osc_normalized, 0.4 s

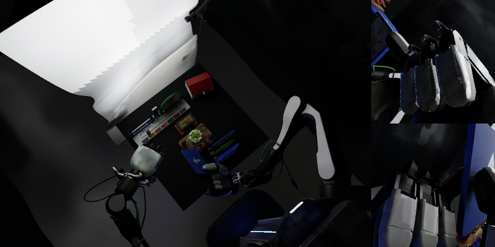R 302 86 175, 97 8 22, -4 -85 52, 6, tips 40 87 64, 43 55 69, 23 74 5, 38 72 -9, 49 71 -26. L 419 207 234, -45 -38 -81, 43 -89 17, 32, tips 34 -101 74, 34 -42 76, 17 -76 7, 31 -76 -4, 42 -79 -24. Camera 215 248 1392, 21 -19 -96, -68 -74 0

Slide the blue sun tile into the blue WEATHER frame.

[0.163, -0.175, 0.345, 0.140, -0.105, 0.070, 1.00, 0.000, 0.000, 0.000, 0.000, 0.000, 0.000, 0.000, 0.000, 0.000, 0.000, 0.000, 0.000, 0.000, 0.000, 0.000, -0.124, -0.346, 0.288, -0.154, -0.178, -0.310, 0.38, 0.000, 0.000, 0.000, 0.000, 0.000, 0.000, 0.000, 0.000, 0.000, 0.000, 0.000, 0.000, 0.000, 0.000, 0.000]
